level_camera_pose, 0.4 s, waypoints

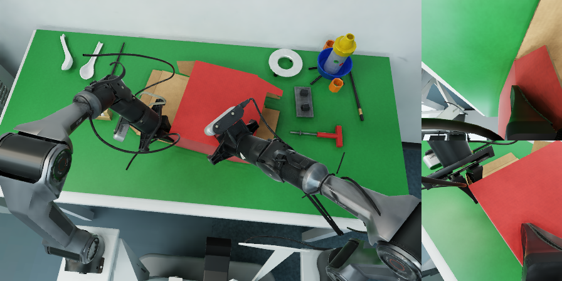R 23 721 309, -49 69 53, 74 0 68, 0. L -108 788 332, 52 84 -12, 24 -2 97, 12. Camera 861, 0 93 38, 100 0 0
R506680327451569553574500568000 L473697333552584488524498597012

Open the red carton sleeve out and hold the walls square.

R508684326454572552575500566000 L474697332554584487524500597011
